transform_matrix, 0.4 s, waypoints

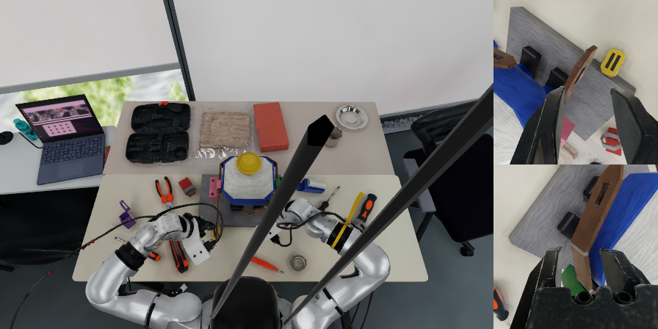R 293 -73 183, 34 33 -88, 64 61 47, 31. L 232 106 182, 20 -43 -88, -36 81 -47, 31. Camera -2 0 981, 49 -1 -87, -1 -100 0
right matrix: -0.695 0.635 0.337 0.293 0.719 0.613 0.327 -0.073 0.001 0.470 -0.883 0.183; gripper: 0.031
left matrix: -0.911 -0.363 0.195 0.232 -0.412 0.805 -0.426 0.106 -0.003 -0.469 -0.883 0.182; gripper: 0.031

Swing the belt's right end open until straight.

right matrix: -0.700 0.627 0.341 0.303 0.714 0.619 0.328 -0.064 -0.005 0.473 -0.881 0.160; gripper: 0.030
left matrix: -0.912 -0.362 0.194 0.232 -0.411 0.806 -0.426 0.106 -0.002 -0.468 -0.883 0.182; gripper: 0.030
